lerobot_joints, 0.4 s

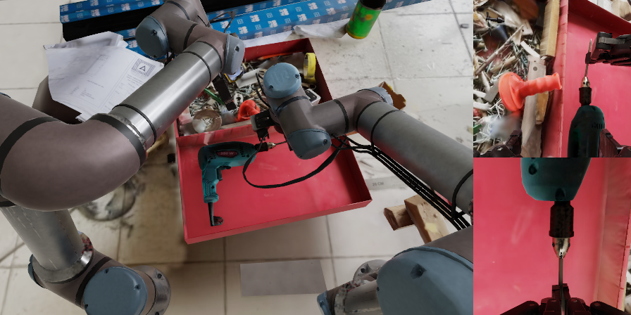R joints 108 -84 119 -123 -101 100, 406 -99 100, 4 -21 -98, 99 17 0, 5. L joints 64 -69 91 -97 -120 231, 496 76 164, -42 -33 -84, -84 -20 50, 87. Camera 3 56 944, 38 0 -92, -2 -100 -1
{"right_j1.pos": 108.4, "right_j2.pos": -84.4, "right_j3.pos": 119.1, "right_j4.pos": -123.1, "right_j5.pos": -101.4, "right_j6.pos": 99.6, "right_grip.pos": 5, "left_j1.pos": 63.6, "left_j2.pos": -69.0, "left_j3.pos": 90.9, "left_j4.pos": -96.9, "left_j5.pos": -119.6, "left_j6.pos": 231.1, "left_grip.pos": 99}

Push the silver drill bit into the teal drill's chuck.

{"right_j1.pos": 105.1, "right_j2.pos": -85.6, "right_j3.pos": 121.0, "right_j4.pos": -124.9, "right_j5.pos": -95.6, "right_j6.pos": 96.2, "right_grip.pos": 0, "left_j1.pos": 63.6, "left_j2.pos": -69.0, "left_j3.pos": 90.9, "left_j4.pos": -96.9, "left_j5.pos": -119.6, "left_j6.pos": 231.1, "left_grip.pos": 100}
